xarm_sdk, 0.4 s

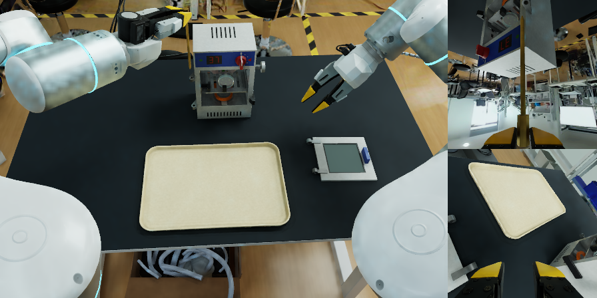R 798 -240 130, -25 67 -70, 50 71 50, 32. L 847 86 377, 75 -62 -24, 64 77 -1, 13. Camera 76 26 857, 62 -3 -79, -4 -100 1
right.set_servo_cartesian([797.5, -240.0, 130.4, 144.8, -30.8, 164.8])
right.set_gripper_position(193)
left.set_servo_cartesian([847.5, 85.8, 377.0, -178.4, 76.1, 142.1])
left.set_gripper_position(78)

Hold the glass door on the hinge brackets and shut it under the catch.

right.set_servo_cartesian([764.3, -322.0, 76.8, 165.8, -28.3, 173.6])
right.set_gripper_position(192)
left.set_servo_cartesian([847.3, 85.8, 376.8, -178.0, 76.1, 142.4])
left.set_gripper_position(0)
